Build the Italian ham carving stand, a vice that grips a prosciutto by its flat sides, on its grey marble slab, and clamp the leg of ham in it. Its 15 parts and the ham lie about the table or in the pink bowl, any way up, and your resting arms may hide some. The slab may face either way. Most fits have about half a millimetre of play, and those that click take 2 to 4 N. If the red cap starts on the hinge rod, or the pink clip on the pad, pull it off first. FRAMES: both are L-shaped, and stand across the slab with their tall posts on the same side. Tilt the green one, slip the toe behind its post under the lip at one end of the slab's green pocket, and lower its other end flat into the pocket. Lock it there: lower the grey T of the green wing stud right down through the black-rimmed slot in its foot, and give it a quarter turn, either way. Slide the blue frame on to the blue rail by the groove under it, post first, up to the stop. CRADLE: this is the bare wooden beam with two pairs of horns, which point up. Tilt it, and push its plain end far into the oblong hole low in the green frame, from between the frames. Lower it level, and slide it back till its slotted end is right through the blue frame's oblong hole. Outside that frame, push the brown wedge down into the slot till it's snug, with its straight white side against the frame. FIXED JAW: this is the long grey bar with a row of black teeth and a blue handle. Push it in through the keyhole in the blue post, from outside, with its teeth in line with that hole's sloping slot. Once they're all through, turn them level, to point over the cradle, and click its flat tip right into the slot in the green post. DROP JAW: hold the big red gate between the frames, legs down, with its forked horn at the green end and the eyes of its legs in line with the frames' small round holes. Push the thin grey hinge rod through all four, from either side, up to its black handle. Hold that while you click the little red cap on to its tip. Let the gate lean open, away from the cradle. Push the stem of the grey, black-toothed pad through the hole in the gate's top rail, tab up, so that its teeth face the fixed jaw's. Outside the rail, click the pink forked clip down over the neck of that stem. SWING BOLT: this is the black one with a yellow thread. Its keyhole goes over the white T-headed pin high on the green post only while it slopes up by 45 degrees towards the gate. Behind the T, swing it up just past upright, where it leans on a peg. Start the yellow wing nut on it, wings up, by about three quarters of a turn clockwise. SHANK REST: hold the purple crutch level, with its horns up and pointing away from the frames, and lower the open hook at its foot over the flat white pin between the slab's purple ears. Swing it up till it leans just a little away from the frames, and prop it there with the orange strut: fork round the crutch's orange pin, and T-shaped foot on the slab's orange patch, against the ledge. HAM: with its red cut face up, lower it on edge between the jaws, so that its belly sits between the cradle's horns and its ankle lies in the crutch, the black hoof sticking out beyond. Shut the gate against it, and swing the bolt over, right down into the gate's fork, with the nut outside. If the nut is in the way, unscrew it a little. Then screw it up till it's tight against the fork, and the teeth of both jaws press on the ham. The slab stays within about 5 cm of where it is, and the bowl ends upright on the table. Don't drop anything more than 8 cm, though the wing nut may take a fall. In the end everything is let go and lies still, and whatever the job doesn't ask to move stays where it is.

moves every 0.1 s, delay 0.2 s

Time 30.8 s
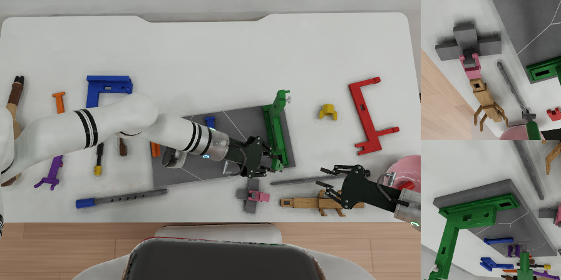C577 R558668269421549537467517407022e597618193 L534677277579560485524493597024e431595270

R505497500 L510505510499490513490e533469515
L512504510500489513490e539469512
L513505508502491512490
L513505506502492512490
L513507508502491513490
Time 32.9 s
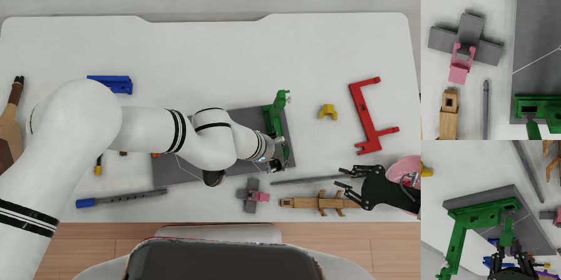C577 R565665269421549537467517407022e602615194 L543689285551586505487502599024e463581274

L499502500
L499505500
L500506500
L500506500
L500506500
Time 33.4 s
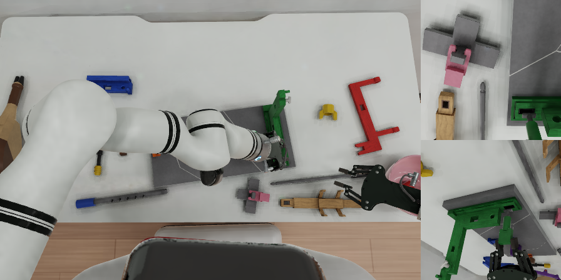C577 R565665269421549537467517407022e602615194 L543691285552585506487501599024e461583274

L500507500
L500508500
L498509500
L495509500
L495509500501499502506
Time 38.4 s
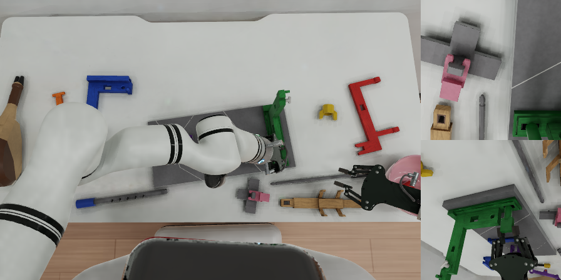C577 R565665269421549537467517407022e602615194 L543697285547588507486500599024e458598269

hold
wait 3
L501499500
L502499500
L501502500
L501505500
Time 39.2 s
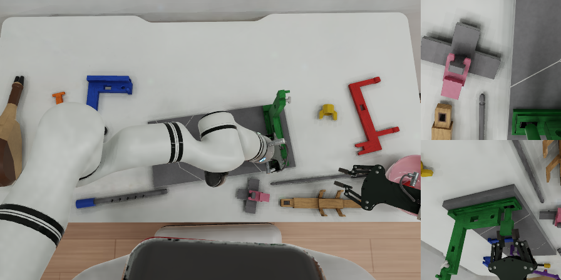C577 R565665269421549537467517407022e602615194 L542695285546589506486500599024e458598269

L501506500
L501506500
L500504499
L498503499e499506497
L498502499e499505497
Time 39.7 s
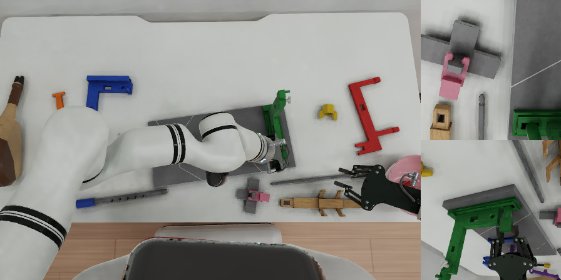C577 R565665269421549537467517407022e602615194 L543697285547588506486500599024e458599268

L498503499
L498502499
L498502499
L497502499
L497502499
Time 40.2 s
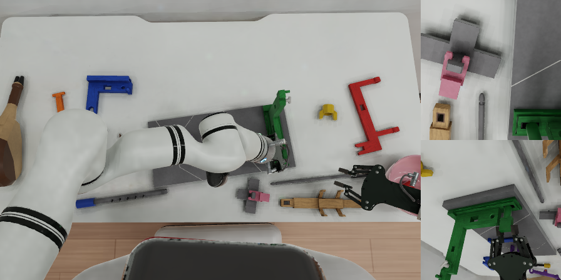C577 R565665269421549537467517407022e602615194 L544697285547588506486500599024e458600268

L497502499
L497502499
L497502499
L497503499
L498502499
L498502500500500501515
L498502500500500501515
L501500500500500500511
L503498500
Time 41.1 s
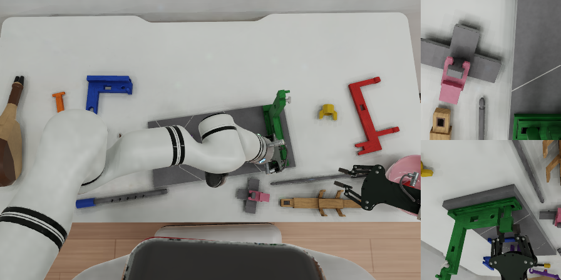C577 R565665269421549537467517407022e602615194 L542698285546589506486500599031e458601268

L502499501
L501499501
hold
hold
hold
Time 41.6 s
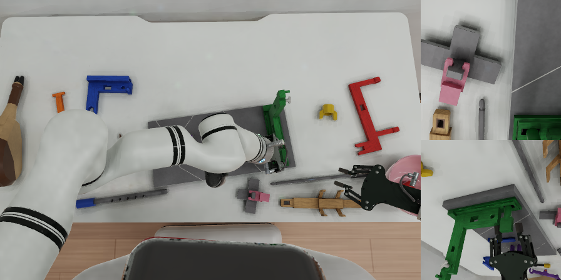C577 R565665269421549537467517407022e602615194 L542698285546589506486501599038e457600268

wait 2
L488481499
L475463497
L464468503
L461481505e457509495
L461487502e461509492
L463488500
L461489500
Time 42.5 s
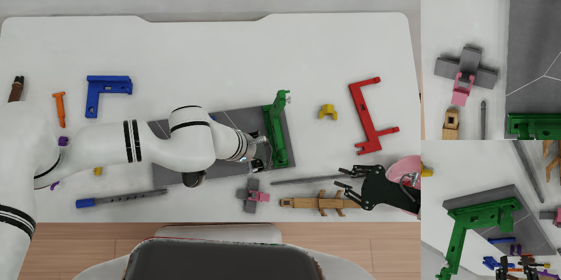C577 R565665269421549537467517407022e602615194 L531685284546588506487500599038e441600269

L464490502e467507487
L475494502e479514484
L480497499
L482496497
L482495500e487508488
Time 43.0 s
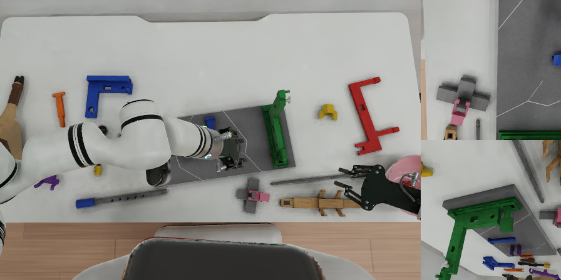C577 R565665269421549537467517407022e602615194 L516679284546588506486500599038e427603264

L484496501e490512486
L488499498
L490499497
L491498499
L491498500e497509491
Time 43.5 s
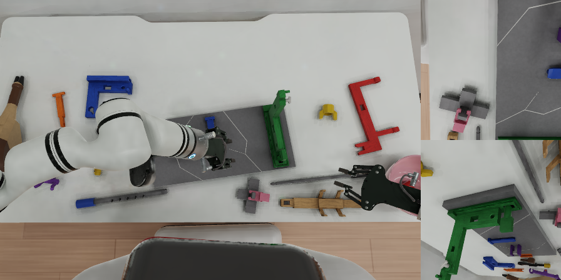C577 R565665269421549537467517407022e602615194 L509677284546588506486500599038e422606260

L491499499e498511489
L492500497
L496500498
L498500500
L498501499
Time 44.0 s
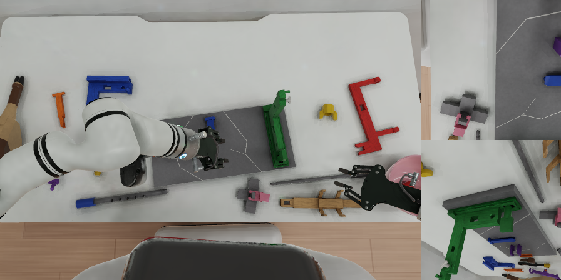C577 R565665269421549537467517407022e602615194 L506676284546589506486500599038e420608257

L498501499
hold
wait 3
R497502501503495494500
R495504503506491487500
R494504504507488484500
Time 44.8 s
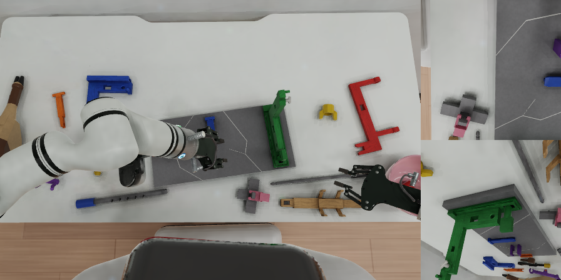C577 R564665269421550537468518407022e602615194 L505676284546589506486500599038e419608257

R494505504507488484500
R494505504507487485500
R494505504506487486500
R494504505506486486500
R494504504506485485500
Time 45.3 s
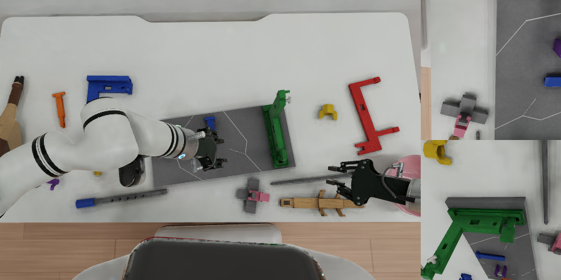C577 R561667270429565528494534406022e604614197 L505676284546589506486500599038e419608257

R494504504506485486500
R495504505506485487500
R495504505505484487500
R494504505504484487500
R494504504504483487500
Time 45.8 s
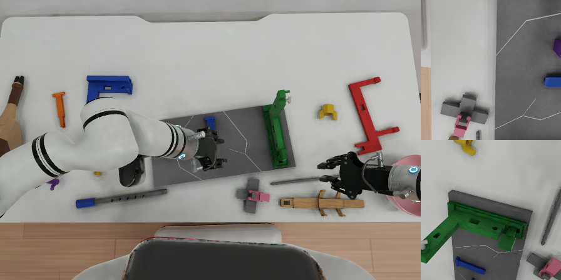C577 R558669272440578518526540412022e607613205 L505676284546589506486500599038e419608257

R495504505504483488500
R495504505503482488500
R495503505502482489500
R494503505502482489500
R495504505502482489500
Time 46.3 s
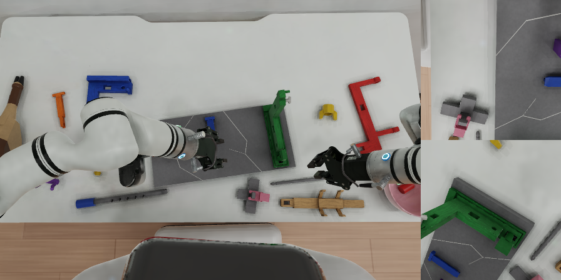C577 R554672273454588506559536427022e610612220 L505676284546589506486500599038e419608257

R495503506501482490500
R495503506501482491500
R494503506500481491500
R494504505499481491500
R493503506499481492500
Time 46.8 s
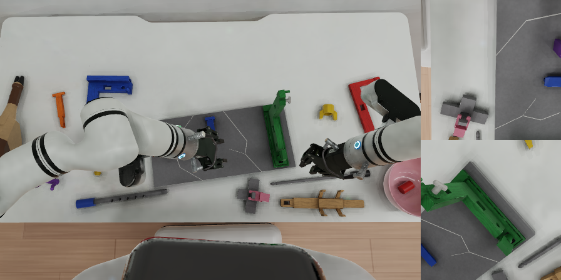C577 R552674275470595495584524451022e607609238 L505676284546589506486500599038e419608257

R493503505498481493500
R492503505498481493500
R492504505497482493500
R495502504498489496500
R496501504498490497500
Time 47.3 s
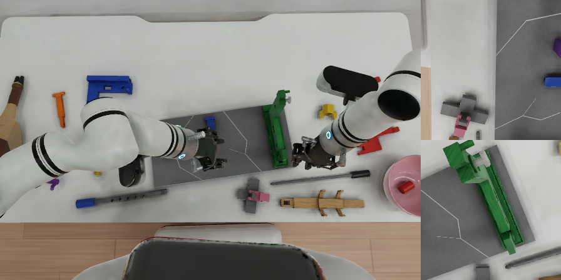C577 R549676277486598484598511482022e598605254 L505676284546589506486500599038e419608257

R496503502497487496500
R494502503497489496500
R494502503497488496500
R495502503496486496500
R494502502497489497500
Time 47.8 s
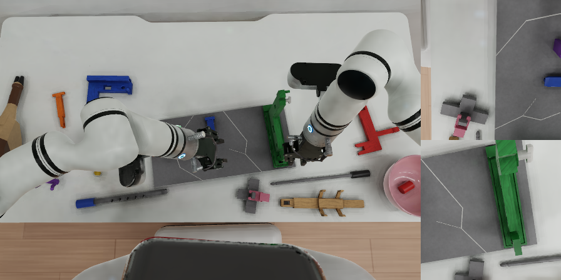C577 R547677278497598478600504502022e590603263 L505676284546589506486500599038e419608257

R497501501498495498500
hold
hold
hold
hold
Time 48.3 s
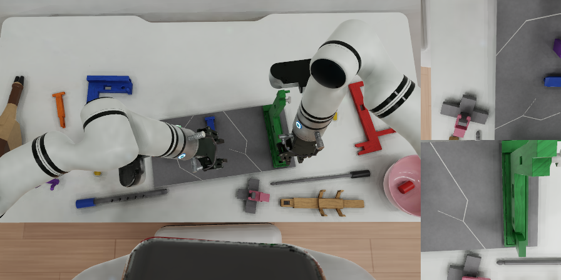C577 R546678279504597475599500514022e583601267 L505676284546589506486500599038e419608257

R499512504
R498524509
R497530510
R497528509
R498518506
R499515503
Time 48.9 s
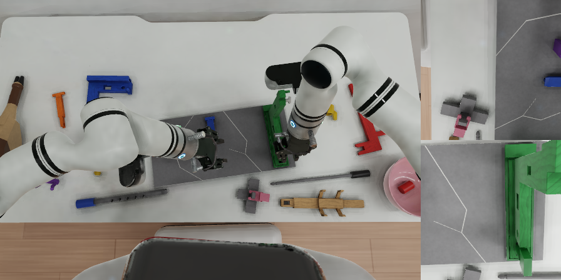C577 R545687282504597474599500515022e580603267 L505676284546589506486500599038e419608257

R499515502
R500515500
R500513500
R501510500500500499500
R500508499
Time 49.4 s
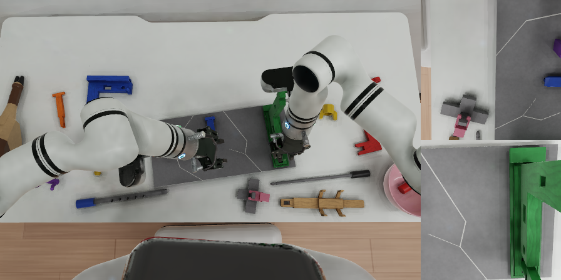C577 R545694284504597474599500515022e577606266 L505676284546589506486500599038e419608257

R500507498
R500506499
R501507498
R501507498
R501506498
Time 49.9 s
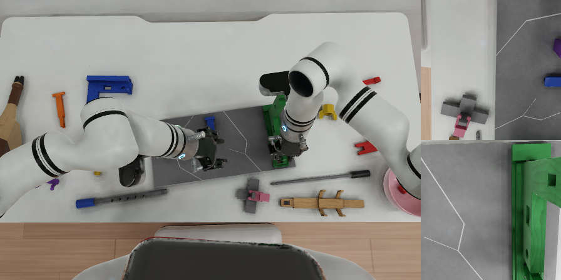C577 R545698283505597475599499515022e576607266 L505676284546589506486500599038e419608257

R501503499
R501502500
hold
hold
hold
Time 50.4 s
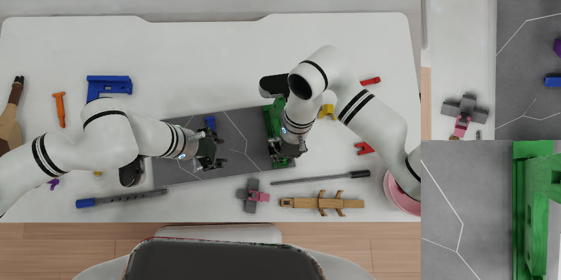C577 R545699283505597474599499515022e576608265 L505676284546589506486500599038e419608257

R501501500500501500478
R501500500500501500478
R500500500500500500488
R500500500500500500491
R500500500500500500491
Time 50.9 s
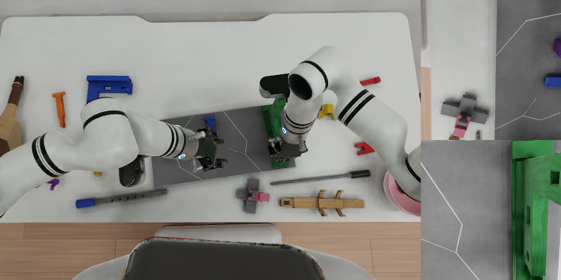C577 R545700283504597474599499515010e576608265 L505676284546589506486500599038e419608257

R500500500500500500491
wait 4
R500500500500507500506
R499500500500514500500
R498500499500517500500
R498500500500517500500
R499501500500516501500
R499501500501516501500
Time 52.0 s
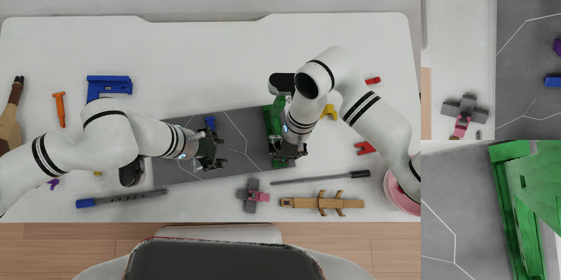C577 R544700282500597474600499495010e577609264 L505676284546589506486500599038e419608257

R498500501501517501500
R498500501500516500500
R498501501500516500500
R498501501501517501500
R498501501501517501500
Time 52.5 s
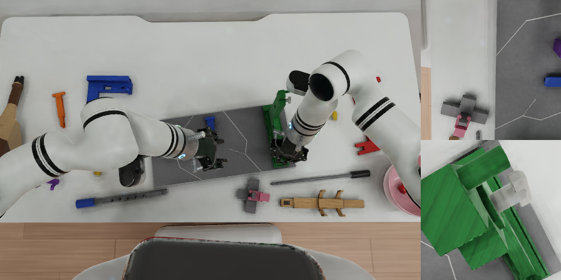C577 R543700282492597475594499466010e581611261 L505676284546589506486500599038e419608257

R499501501501516501500
R499500502501516500500
R499500502500517500500
R499500502500517501500
R499501502501516501500
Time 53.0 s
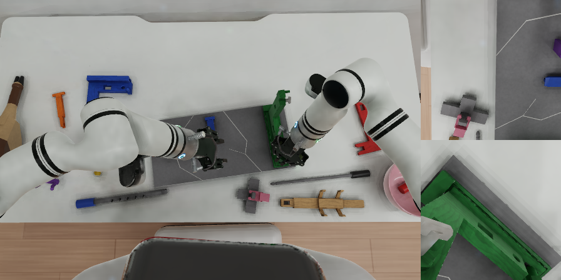C577 R543700282485597479579499439010e585614256 L505676284546589506486500599038e419608257

R499501502501516500500
R499500503501517500500
R499500503501517500500
R499501503501516500500
R499500502500516500500
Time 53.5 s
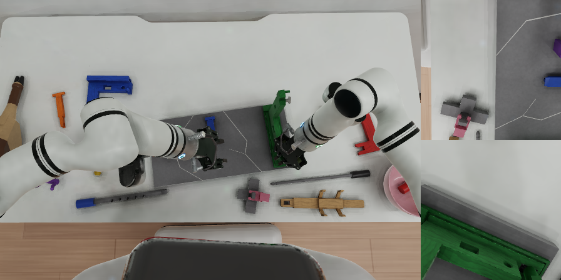C577 R542700283479597485557499418010e588616251 L505676284546589506486500599038e419608257

R499500503500516500500
R499500503501516500500
R499500502501516500500
R499500502501516501500
R499500502500516501500
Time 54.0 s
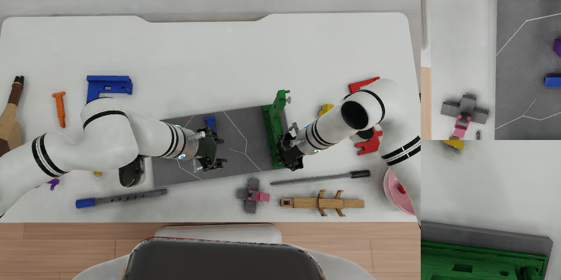C577 R542700284476597492529499404010e589619246 L505676284546589506486500599038e419608257

R499500502500510500500
hold
hold
hold
hold
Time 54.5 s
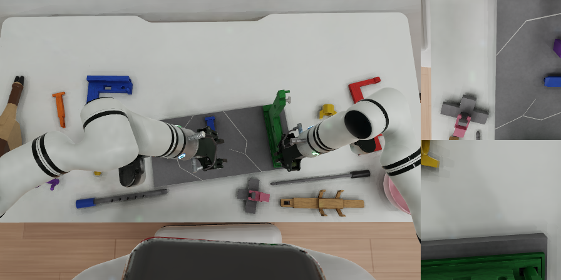C577 R541700284475597496512499401010e589621242 L505676284546589506486500599038e419608257

R500500501501500500514
R500500501501500500514
R500500499500500500511
hold
hold
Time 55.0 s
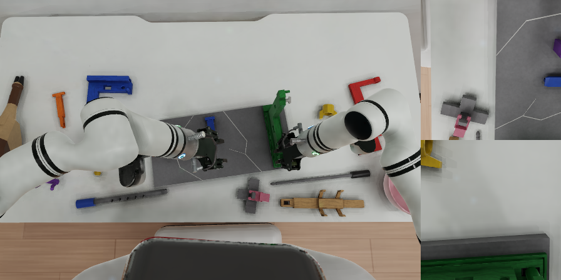C577 R541700285475597497512500401022e589621242 L505676284546589506486500599038e419607257

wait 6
R503486500 L492502503503504502500
R506471501 L483504505505508504500
R510463504 L478505507506509504500
R507475504 L485503504504506502500
R506476503 L485503504504506503500
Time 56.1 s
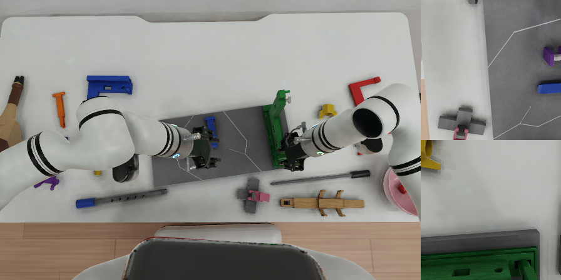C577 R542693284474597496512499401023e591620243 L501677285543590507494495600038e417606257

R505469502 L483503505505509503500
R506462504 L478504507506509504500e489497494
R504475503 L485503504504505503500e493500495
R503490502 L480505506505508504500
R501498501 L472506508508514505500
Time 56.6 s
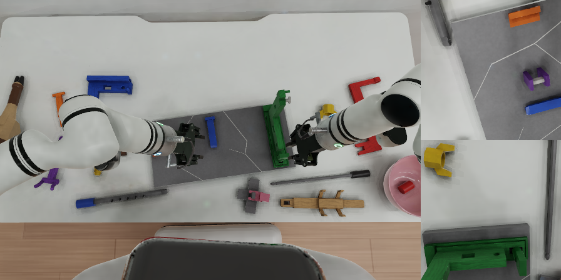C577 R545678284474597496512499401023e594616247 L492679287539592509509487599038e412603255

R501499502 L463508511509515507500
R501499502 L464508510508515507500
R501499502 L465507510508515507500
R501499502 L464508510508514508500
L464508510507514508500
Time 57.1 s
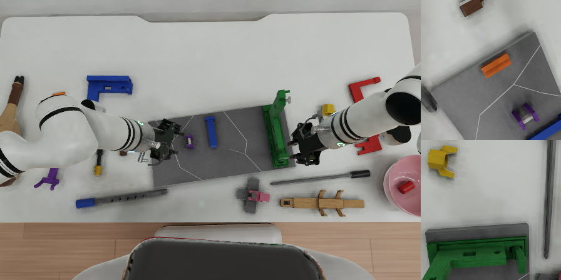C577 R545677284475597497512500401023e594615247 L478682291533594512537475590038e406599253

L464508511507515508500e489495492
L464507511507515508500e490495491
L465508510506515508500
L464508511506515508500
L464507511506515508500
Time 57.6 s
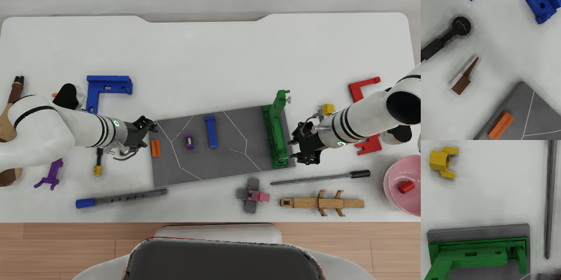C577 R545677285475597497512500401023e594615247 L461685295523596517565472571038e400595249

L464507510505515508500
L464507510505515509500
L464508510505515509500
L465508510505516509500
L464507511504515509500
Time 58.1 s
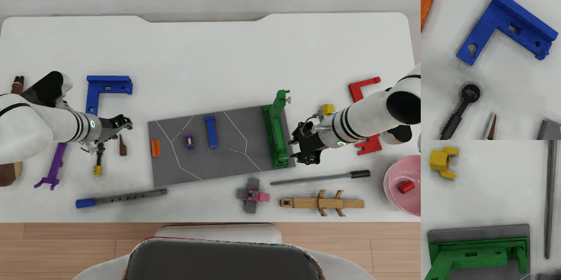C577 R545677285475597497512500401023e594615247 L443689300514597520587478545038e396591247

L465507510503515509500e496499495
L478504507502508505500e498502495
L482504505502507504500
L481505506502510505500
L478504506502509506500
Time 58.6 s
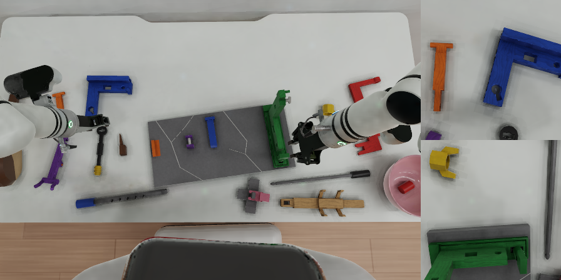C577 R545677285475597497512500401023e594615247 L428692304506597524597489520038e394589245

L487502504501505503500
L490502504501504502500
L489502504501504503500
L488502503501504503500
L490502503501504503500
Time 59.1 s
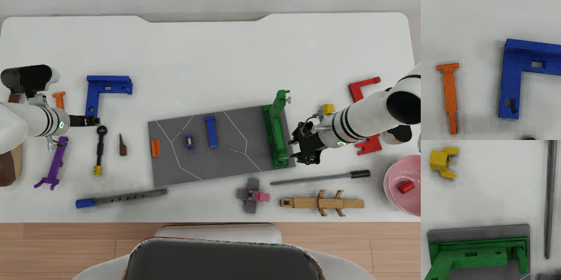C577 R545677285475597497512500401023e594615247 L421694306503597525600495507038e394588245

L491502503501503502500
L492502503501504502500
L492501503501503502500
L492501502500503502500
L495501501
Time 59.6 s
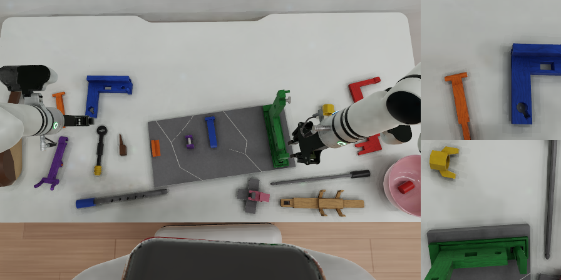C577 R545677285475597497512500401023e594615247 L417695307501596526600499499038e393588245

L498501501
hold
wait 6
L500508510
L501515520
L504519525
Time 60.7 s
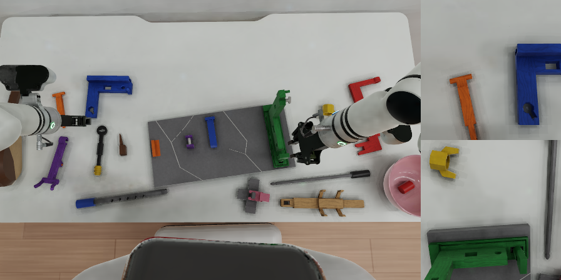C577 R545677285475597497512500401023e594615247 L415696308500597526600501497038e394588246

L506519523501499499500
L504513514
L504512509
L502512509
L503512509
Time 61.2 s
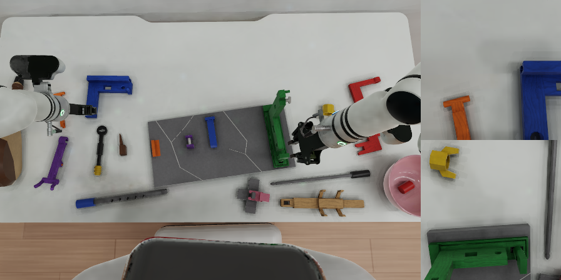C577 R545677285475597497512500401023e594615247 L415704317499596527600501498038e402595252

L503510507
L503507505
L503506503
L502506503
L501505502
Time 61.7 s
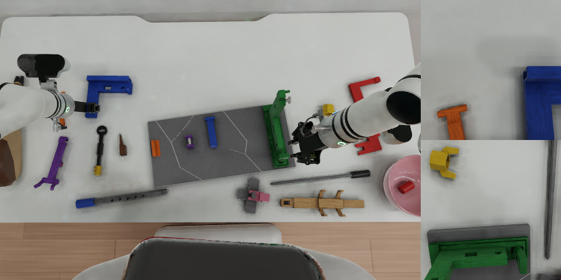C577 R545677285475597497512500401023e594615247 L415709320499596527600501498038e407599254

L501505502
L502506503
L502505502
L502502501
hold
